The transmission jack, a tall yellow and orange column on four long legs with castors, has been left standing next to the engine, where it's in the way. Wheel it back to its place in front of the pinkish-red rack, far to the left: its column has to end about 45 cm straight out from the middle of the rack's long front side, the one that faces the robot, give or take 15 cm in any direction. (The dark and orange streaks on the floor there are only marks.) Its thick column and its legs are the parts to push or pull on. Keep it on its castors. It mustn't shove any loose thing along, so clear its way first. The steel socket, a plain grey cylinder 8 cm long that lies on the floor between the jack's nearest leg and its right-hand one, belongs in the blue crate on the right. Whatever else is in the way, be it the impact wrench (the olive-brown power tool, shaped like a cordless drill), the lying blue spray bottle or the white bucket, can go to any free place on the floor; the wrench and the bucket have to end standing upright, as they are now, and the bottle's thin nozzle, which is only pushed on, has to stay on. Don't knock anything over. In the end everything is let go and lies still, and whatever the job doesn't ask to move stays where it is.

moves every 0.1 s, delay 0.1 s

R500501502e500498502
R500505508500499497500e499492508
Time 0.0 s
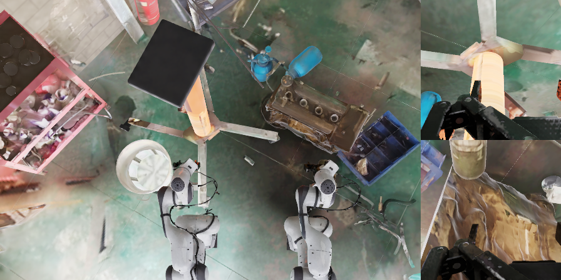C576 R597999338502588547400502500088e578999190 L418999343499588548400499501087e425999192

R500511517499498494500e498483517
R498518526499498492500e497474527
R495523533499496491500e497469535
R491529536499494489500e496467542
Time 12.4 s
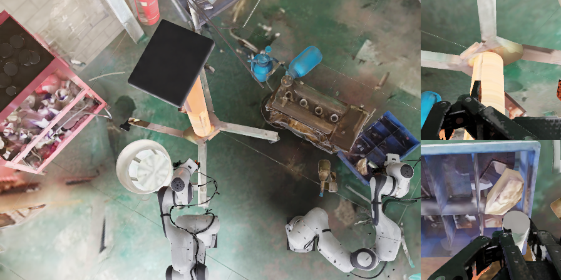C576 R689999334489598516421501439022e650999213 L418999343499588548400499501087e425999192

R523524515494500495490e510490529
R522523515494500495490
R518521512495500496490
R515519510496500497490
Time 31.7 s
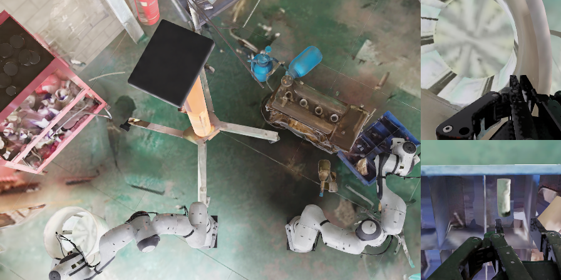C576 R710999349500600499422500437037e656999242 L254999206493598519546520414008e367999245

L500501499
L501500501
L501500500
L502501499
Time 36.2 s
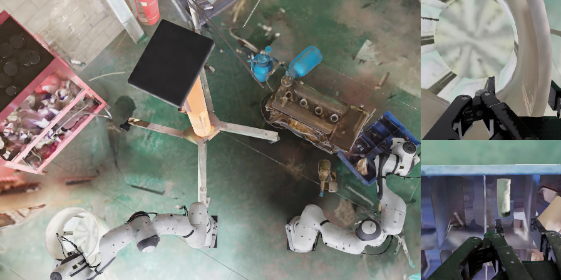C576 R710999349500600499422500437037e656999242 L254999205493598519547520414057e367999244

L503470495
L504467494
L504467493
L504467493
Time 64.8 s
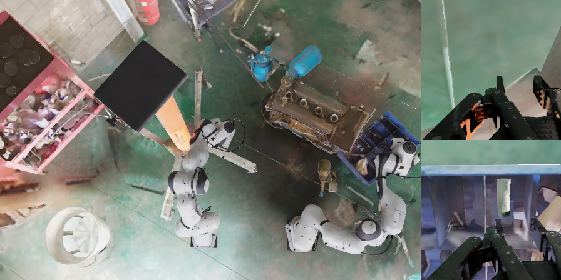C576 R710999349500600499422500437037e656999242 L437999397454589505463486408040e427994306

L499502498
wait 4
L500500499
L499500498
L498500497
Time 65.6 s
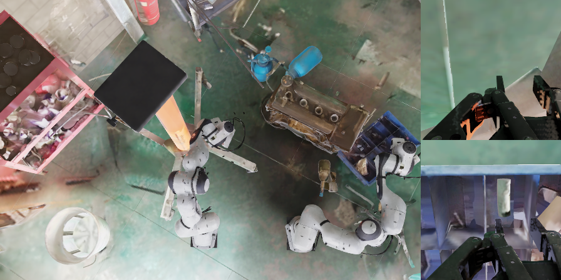C576 R710999349500600499422500437037e656999242 L437999396454589504463485408040e427994306

L497499497
L497500496
L496500495
L495500494
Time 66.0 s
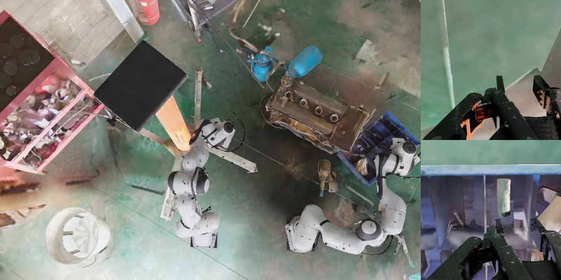C576 R710999349500600499422500437037e656999242 L437999396455589505463487408040e427994306

L494500493
L494500492
L493500491
L493500491
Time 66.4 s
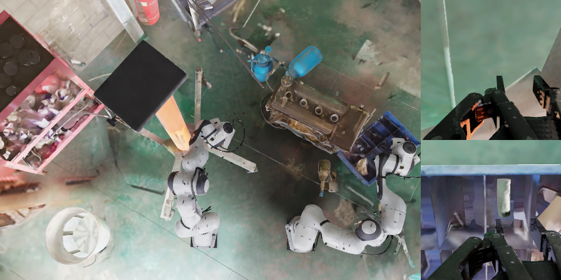C576 R710999349500600499422500437037e656999242 L437999396455589506462487408040e427993305

L493500491498499502500
L493500491498499502500
L493500491498499502500
L493500491498499502500
L493500491498499502500
L493500491498499502500
L493500491498499502500
L492500490498499502500
L492500488498499502500
L491500486498499502500
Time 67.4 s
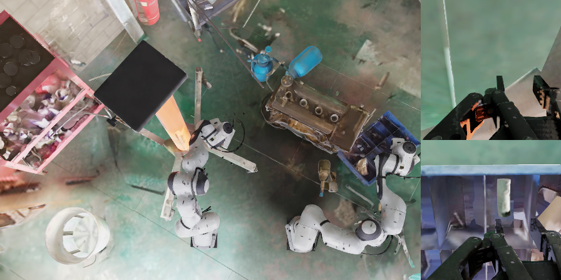C576 R710999349500600499422500437037e656999242 L437999396456589507462488408039e427993305

L491500484498499503500
L490500483498499503500
L490500483498499502500
L490501482
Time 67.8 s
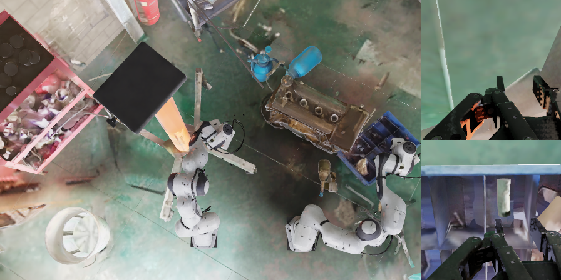C576 R710999349500600499422500437037e656999242 L436999393455589507461487409039e427992303

L491501482
L491501481498499502500
L491501480497500502500
L490501478497500502500
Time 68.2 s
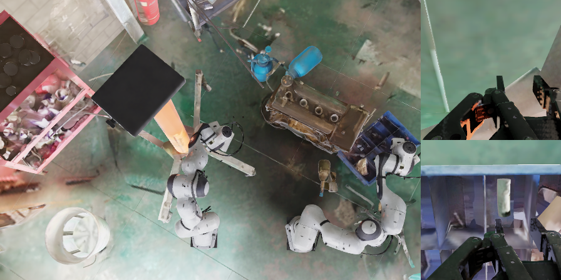C576 R710999349500600499422500437037e656999242 L435999390455589507460487409039e427990301

L490501477497499502500
L490502476497499502500
L490502476496499502500
L490502476496499502500
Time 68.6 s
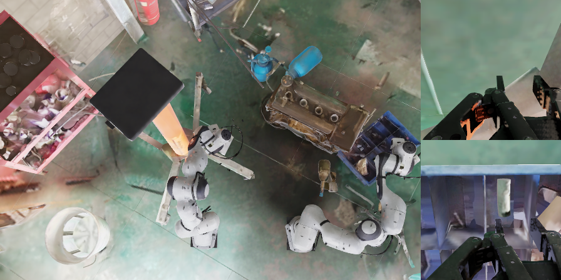C576 R710999349500600499422500437037e656999242 L433999385455589506459485410039e427988298

L490502477496499502500
L490502477496499502500
L491502477496499502500
L491502476496499502500
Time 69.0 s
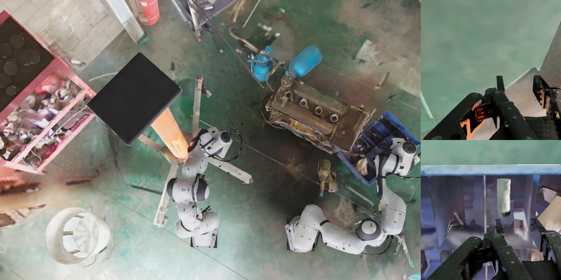C576 R710999349500600499422500437037e656999242 L432999380454589504459483411039e428986295

L491502476496499502500
L490502475496499502500
L490503475496499502500
L490503476496500502500
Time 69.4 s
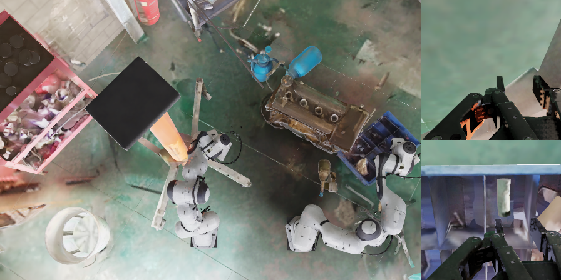C576 R710999349500600499422500437037e656999242 L430999375453588503458480411039e428985293

L490503476495500501500
L500500500500500500500
L500500500500500500500
hold
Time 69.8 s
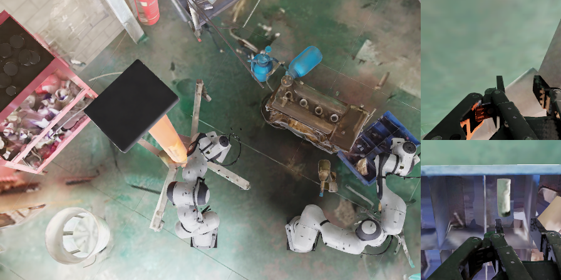C576 R710999349500600499422500437037e656999242 L429999373453588502457480412040e428984291

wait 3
L499500500
L498500498
L498500498
L497500497
L496500496
L496500495
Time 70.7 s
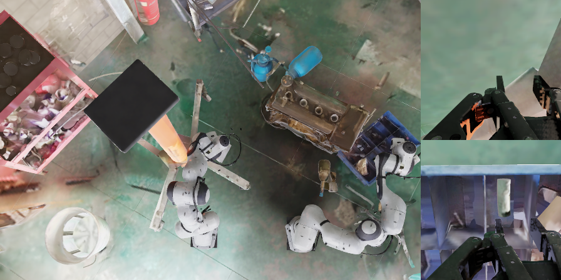C576 R710999349500600499422500437037e656999242 L429999373453588502457479412040e428984292

L495500494
L494500493
L493500491
L493501490
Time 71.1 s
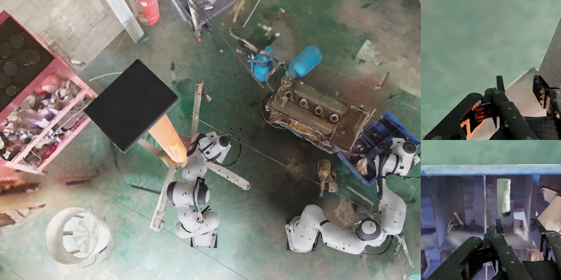C576 R710999349500600499422500437037e656999242 L429999373454589503457480412040e428984291

L492501488
L492501486497500502500
L491501483497499502500
L490501482497499502500
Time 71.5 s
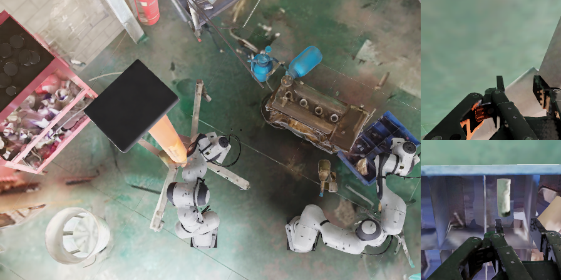C576 R710999349500600499422500437037e656999242 L429999372454589503456480413039e428984290

L490501480497499502500
L490501480496499502500
L490501479496499502500
L490501480496499502500
